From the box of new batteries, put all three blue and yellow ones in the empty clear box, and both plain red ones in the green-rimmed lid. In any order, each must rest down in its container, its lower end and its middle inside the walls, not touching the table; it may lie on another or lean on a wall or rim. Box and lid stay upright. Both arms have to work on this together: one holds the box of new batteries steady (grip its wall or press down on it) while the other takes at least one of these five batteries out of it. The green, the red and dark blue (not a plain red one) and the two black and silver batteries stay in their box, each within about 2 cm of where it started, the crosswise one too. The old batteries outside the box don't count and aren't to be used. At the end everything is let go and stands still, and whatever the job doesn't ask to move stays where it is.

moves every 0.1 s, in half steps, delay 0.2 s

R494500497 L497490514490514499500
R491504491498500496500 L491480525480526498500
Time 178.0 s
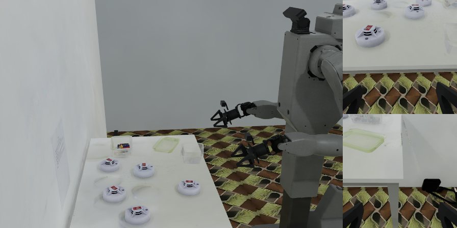C520 R558710765407537492491499600089e716698774 L570708640407536490489501599089e728699659 E500540

R481500486499500494494 L487472529476534498493
R478498484497502494494 L485470525476534498493
R472496479497502492491 L481470524474532499493
R468498475497502490494e454518497 L483470528474532499500
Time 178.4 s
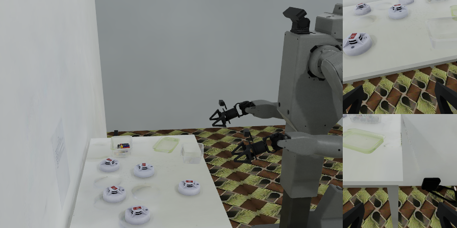C520 R555709764408539493492499600084e712700773 L569705646408538504511514598082e727698646 E500540

R461496472497502490491e446520498 L483472528476534499495
R459494472495500489494 L481472526476534499500
R456494475495502489490 L480474522474532499494
R457494471495502489493 L477474524474532499500
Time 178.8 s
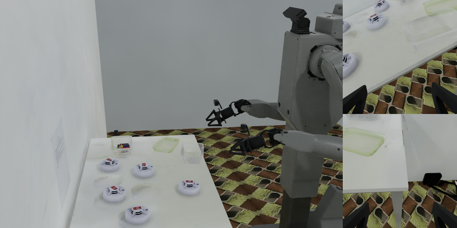C520 R549708761411545495494501600074e704703770 L567701653411541518531527591077e722696629 E500540

R459494468495502489490e437514485 L477474526476532499494
R459492470495502489494e437512491 L475474524476532499500
R457494471497500490490 L476478522474532499495
R457494473497502490493 L474478521474532501500
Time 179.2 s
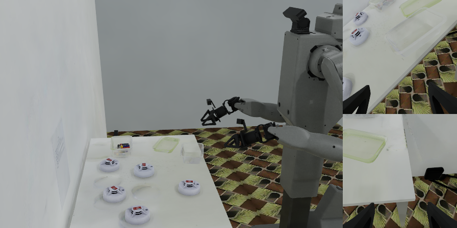C520 R540707755415553495497504600059e690706765 L564697661419548534555541573068e709692610 E500540

R457494469495502489490 L472480519476532501495
R457492465495502489494e428506533 L470478519476532499500
R459494468495502489490e418502596 L468478521476532499494
R458496478499500488493e409496621 L466476521474532501500
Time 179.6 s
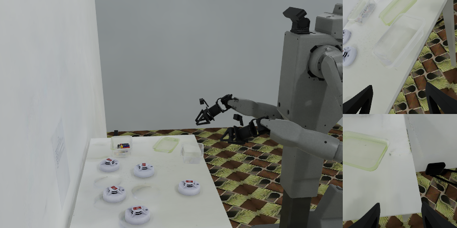C520 R532705751419559497501507600046e678708766 L561695668430556544571549550062e694686597 E500540

R456498493503502488492e409492599 L468478519477530504494
R468496495503500492500e434492570 L473480509484522502500
R473492489500498496500 L469480509482522502500
R481500488499500494500 L474488515482524500500
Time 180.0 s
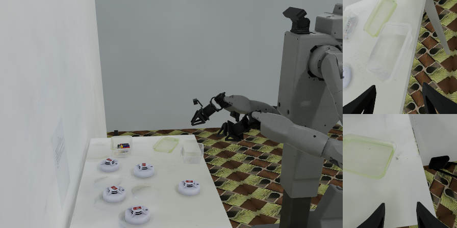C520 R524704747423564496502508600035e665707777 L558693674440563549579554528054e680682590 E500540

R490506483497498494500e472496515 L476488514486520501500
R488502485498498496500 L467478513483520504500
R488502495500500496494 L470486515482524502493
R493504493500502496494 L474490515486520501493
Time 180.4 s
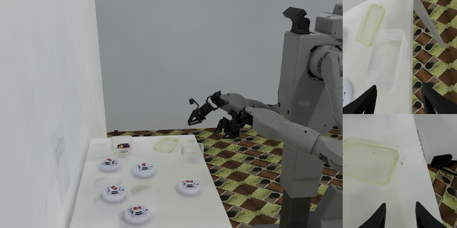C520 R522703745425566496502509600035e658706780 L555692677448569550583555510054e668678588 E500540

R495504489 L467480513486520503500
R499508490e488496519 L468484521480528502500
R503510490e491496525 L465488530478534500500
R502506498 L457480530480534502493
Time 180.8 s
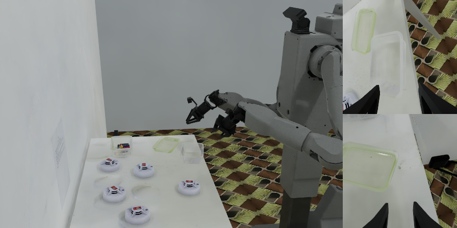C520 R520703745426567497504509600030e655706781 L553693681459577549584553487047e657675588 E500540

R502506504 L455480527478532502493
R502506498 L455482529478532502493
R502508498e494496523 L458484532480532502500
R502506498e493494527 L458488532480532502494
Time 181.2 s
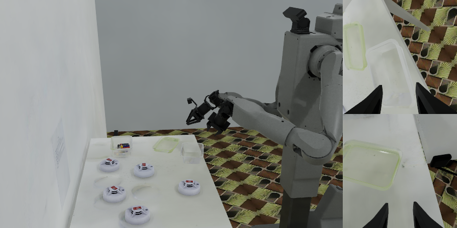C520 R520703744426567497503508600030e654705784 L547693687473585545578547459039e641672593 E500540

L461490530480532500500
L458490532480532500495
R500502496 L456490532478532500500
R502502496 L458492534478532500500
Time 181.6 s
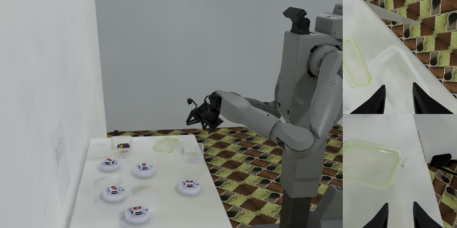C520 R520703745426567497503508600030e654705786 L542694692483591538568539438032e628669599 E500540

Re491494525 L458492534480532500500e423454540
Re489492527 L458496534480532500500e426446536
R498498504 L455494529478534500500
R498498504 L447490527478532502500
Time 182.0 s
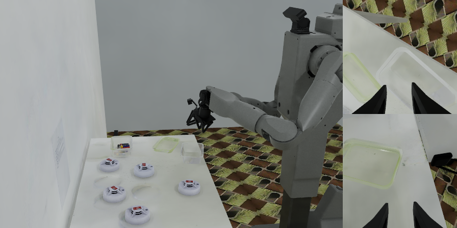C520 R520704744426567496503509600030e653704787 L537696699492596526552526418030e615664609 E500540

L452492535480532500500
L460500534480532498500e435436545
Re492494523 L467500531484526498500e442432534
Re489492525 L466496517484522500500e451434527
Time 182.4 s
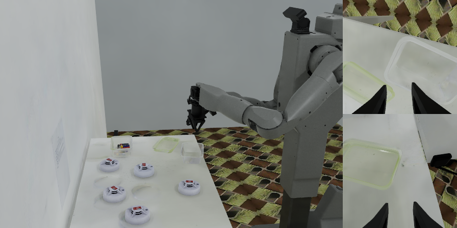C520 R520703745426567497503508600030e652704790 L529698705499600510529510405030e602655619 E500540

L465480504492510503500
R499500506 L473478509498508504500
L483494512496512502500e477460512
L485506508492512499500e472452513
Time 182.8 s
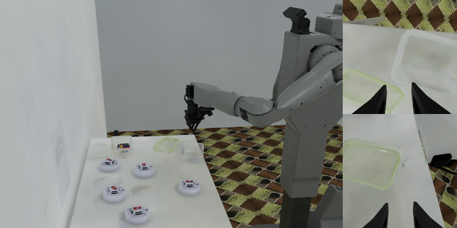C520 R520703744426567497503508600030e652703792 L525698707500600502519502402030e595647623 E500540

L483494510492510499500
Re492494519 L472478513496508502500
Re490492521 L477486512496510502500
L487496509496508502500e481458510
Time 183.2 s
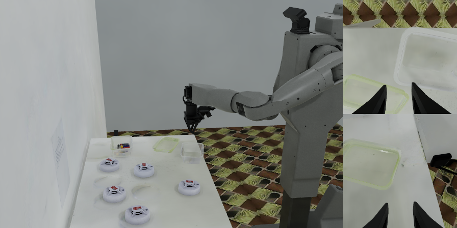C520 R520704744426567497504509600030e651703792 L524700709501600497511497401030e591641626 E500540

L494498503e484462502
L490488497
L484476500
L490488499
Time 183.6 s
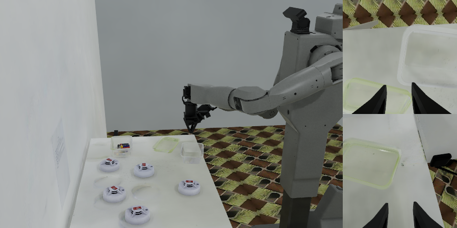C520 R520704745426567497503508600030e651702795 L523701710502600495506495400030e588637628 E500540

L494494499
L496498498
hold
hold
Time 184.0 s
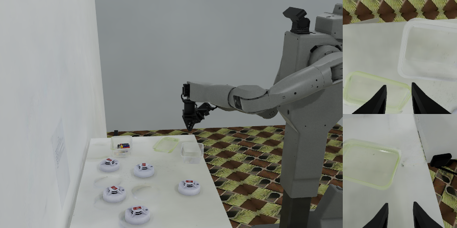C520 R520703745426567497503509600030e650702795 L522699710501600495507495400030e588636628 E500540

B505500500
B510501500
B515501500
B518501500
B519501500
B519502500
B519502500
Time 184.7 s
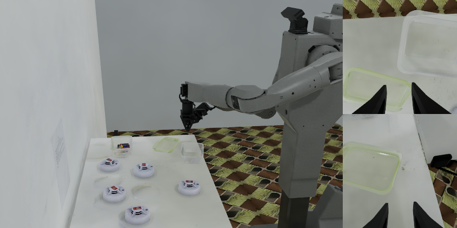C520 R516703744426567497503509600030e647702794 L518699710501600495507495400030e584636628 E500540

B520502500
B520502500
B520502500
B520502500
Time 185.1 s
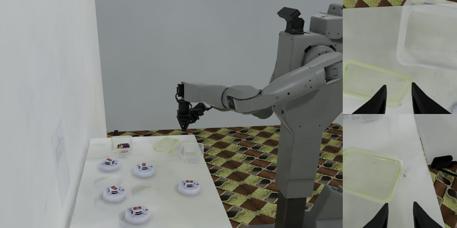C520 R512703744426567497503509600030e642702794 L513699709501600495507495400030e580636627 E500540

B519503500
B519503500
B519503500
B520502500
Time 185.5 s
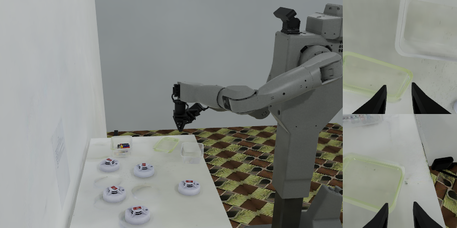C520 R507703743426567497503509600030e638702793 L509699708501600495507495400030e575636627 E500540

B520502500
B520502500
B520502500
B520502500
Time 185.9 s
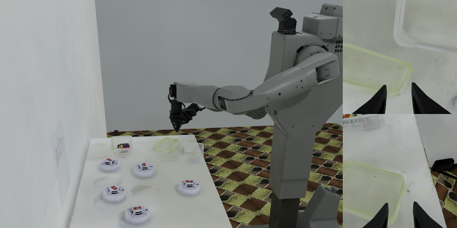C520 R503703742426567497503509600030e633702792 L504699707501600495507495400030e571636626 E500540

B519502500
B519502500
B519503500
B520503500
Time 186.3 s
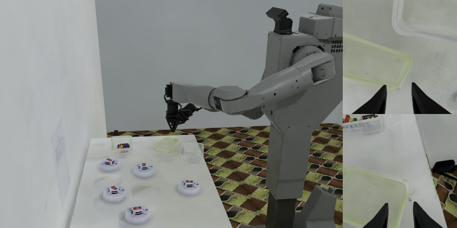C520 R498703741426567497503509600030e628702791 L499699707501600495507495400030e566636625 E500540

B520503500
B520502500
B520502500
B519502500
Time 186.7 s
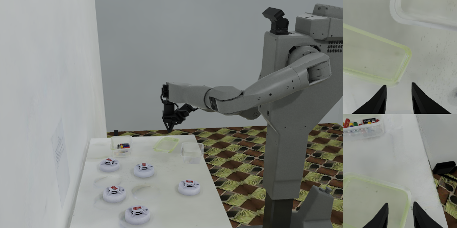C520 R492703740426567497503509600030e623702791 L494699706501600495507495400030e560636624 E500540

B519502500
B519502500
B520502500
B520503500
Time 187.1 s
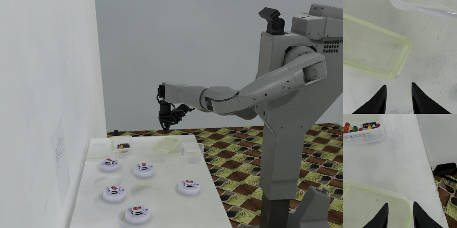C520 R488703740426567497503509600030e619702790 L490699705501600495507495400030e556636623 E500540

B520503500
B520503500
B520502500
B519502500
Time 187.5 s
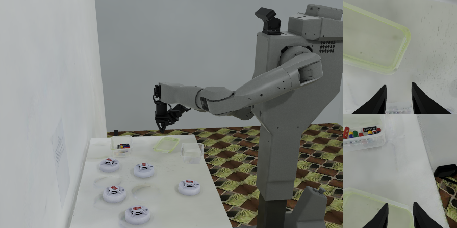C520 R483703739426567497503509600030e613702789 L484699704501600495507495400030e551636622 E500540

B519502500
B519502500
B519502500
B520502500
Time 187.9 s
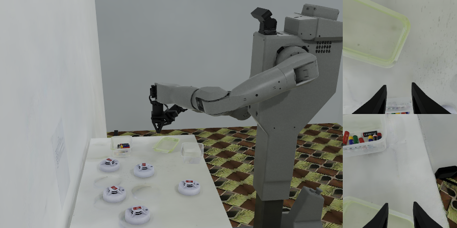C520 R478703738426567497503509600030e609702788 L480699704501600495507495400030e546636622 E500540

B520502500
B520503500
B520503500
B520503500
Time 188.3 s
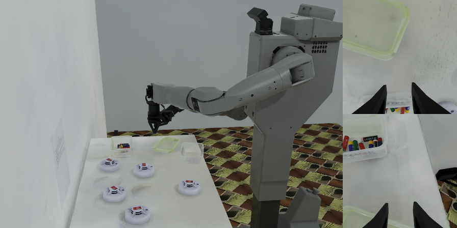C520 R473703737426567497503509600030e603702787 L474699703501600495507495400030e541636621 E500540

B520502500
B519502500
B519502500
B519502500
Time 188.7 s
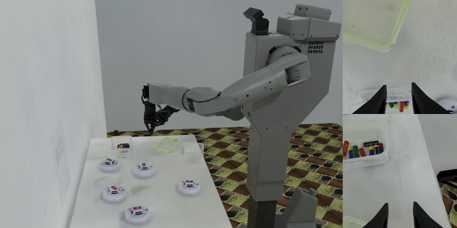C520 R469703736426567497503509600030e599702787 L470699702501600495507495400030e537636620 E500540

B520502500
B520502500
B520503500
B520503500
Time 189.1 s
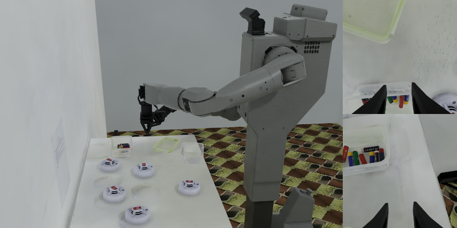C520 R464703736426567497503509600030e594702786 L466699701501600495507495400030e532636619 E500540

B520503500
B520502500
B519502500
B519502500
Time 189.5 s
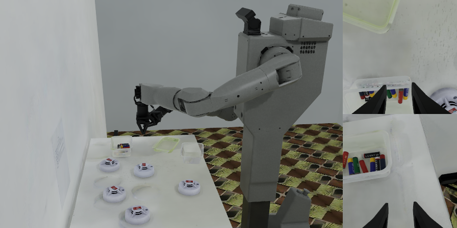C520 R459703735426567497503509600030e590702785 L461699700501600495507495400030e527636619 E500540

B519502500
B520502500
B520502500
B520503500
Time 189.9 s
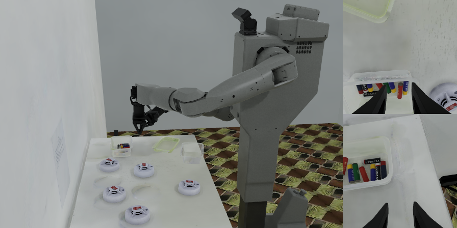C520 R454703734426567497503509600030e584702784 L455699700501600495507495400030e522636618 E500540

B520503500
B519503500
B519502500
B519502500
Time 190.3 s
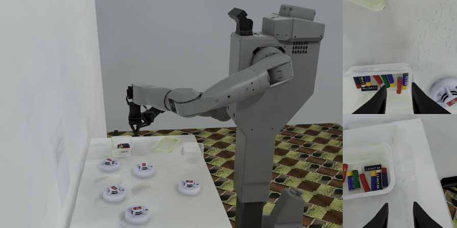C520 R449703733426567497503509600030e580702784 L451699699501600495507495400030e517636617 E500540

B520502500
B520502500
B520502500
B520502500
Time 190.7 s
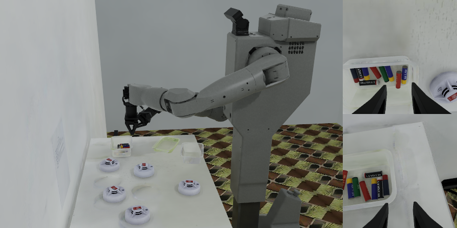C520 R445703733426567497503509600030e575702783 L446699698501600495507495400030e513636616 E500540

B520502500
B519503500
B514502500
B509502500
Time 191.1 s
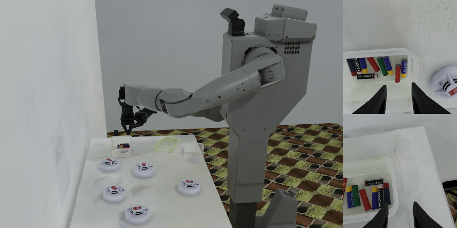C520 R439703732426567497503509600030e570702782 L441699697501600495507495400030e508636615 E500540

B505502500
hold
hold
hold
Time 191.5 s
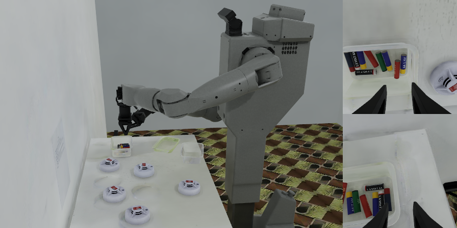C520 R437703731426567497503509600030e567702781 L439699697501600495507495400030e505636615 E500540

hold
R483512492 L492510501502502500500
R467522487 L484520500504504498500
R456530481500498498500 L474538497506506499486
R452528483 L474550501506506499486e498510516
R467516489 L486538501502504498493e497504512
